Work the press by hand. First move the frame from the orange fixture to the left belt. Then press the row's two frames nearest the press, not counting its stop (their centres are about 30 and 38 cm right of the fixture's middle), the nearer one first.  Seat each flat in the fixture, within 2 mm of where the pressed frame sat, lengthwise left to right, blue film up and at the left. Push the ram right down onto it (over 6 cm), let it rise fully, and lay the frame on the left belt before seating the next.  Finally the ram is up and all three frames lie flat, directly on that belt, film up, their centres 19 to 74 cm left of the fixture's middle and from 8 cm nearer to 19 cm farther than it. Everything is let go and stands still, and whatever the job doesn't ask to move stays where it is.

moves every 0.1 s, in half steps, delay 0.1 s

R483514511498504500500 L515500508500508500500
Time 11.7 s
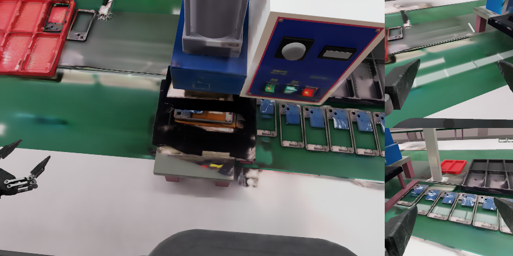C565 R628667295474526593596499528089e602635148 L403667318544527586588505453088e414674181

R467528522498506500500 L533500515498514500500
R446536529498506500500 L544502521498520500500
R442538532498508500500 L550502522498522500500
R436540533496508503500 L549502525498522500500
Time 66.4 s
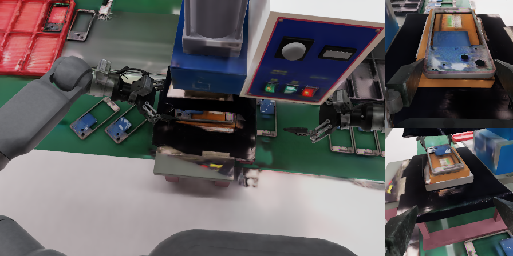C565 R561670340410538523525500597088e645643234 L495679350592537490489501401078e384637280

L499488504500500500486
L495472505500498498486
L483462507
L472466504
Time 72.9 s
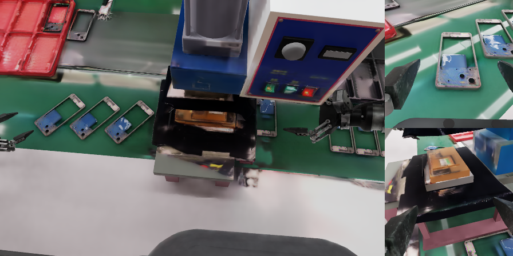C565 R561670340410538523525500597088e645643234 L371701352564537567572501431088e369624242

L503488493
L504498497
hold
hold
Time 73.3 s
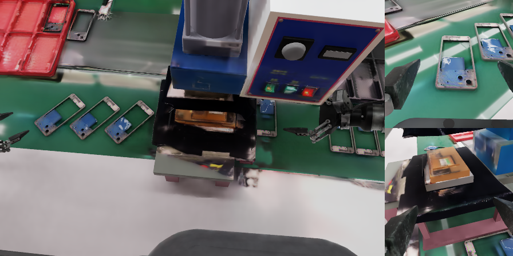C565 R561670340410538523525500597088e645643234 L370697350563537568573501431088e369619240

hold
hold
hold
hold
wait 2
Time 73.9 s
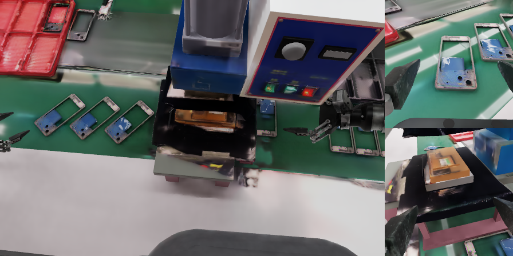C565 R561670340410538523525500597088e645643234 L370697350564537568573501431088e369619240

hold
hold
hold
hold
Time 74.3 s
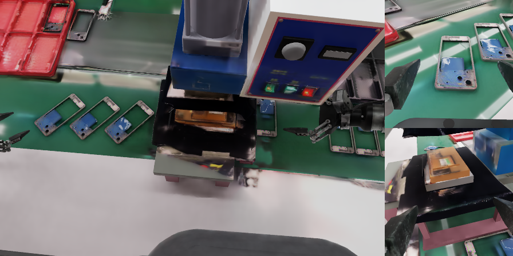C565 R561670340410538523525500597088e645643234 L370697350564537568573501431088e369619240

hold
